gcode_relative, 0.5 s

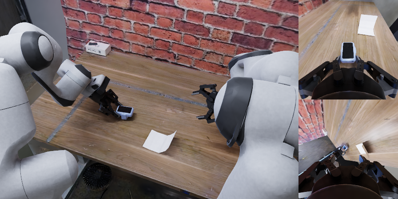R 541 -81 213, 10 81 -58, -56 -43 -70, 85. L 554 279 38, 10 -70 -71, -99 -16 1, 50. Camera -221 -169 981, 67 25 -70, 35 -94 0

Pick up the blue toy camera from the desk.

T1 G91 G1 X0.9 Y0.3 Z-1.1 A0.2 B0.1 C-0.2 S84.7
T2 G91 G1 X-1.8 Y-22.5 Z48.1 A-1.5 B4.4 C3.9 S10.2
